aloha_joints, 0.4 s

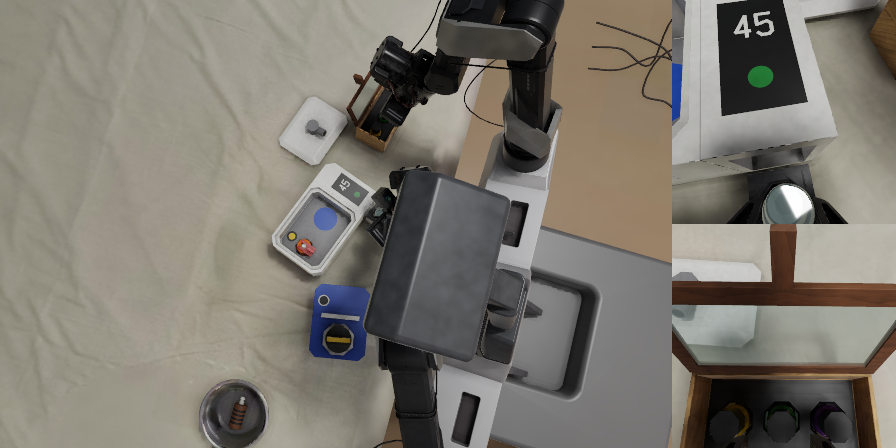R joints -7 93 -18 -22 0 7, 247 -364 106, 30 -7 -95, -22 -97 0, 30. L joints -72 148 -106 22 32 -33, 200 -148 63, 34 -19 -92, -50 -87 0, 24. Camera 235 71 1062, 5 -17 -98, -96 -28 0
[-1.249, 2.581, -1.845, 0.380, 0.551, -0.572, 0.26, -0.127, 1.615, -0.308, -0.377, 0.006, 0.129, 0.32]

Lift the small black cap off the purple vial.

[-1.248, 2.581, -1.846, 0.380, 0.551, -0.572, 0.12, -0.153, 1.706, -0.273, -0.484, -0.086, 0.402, 0.31]
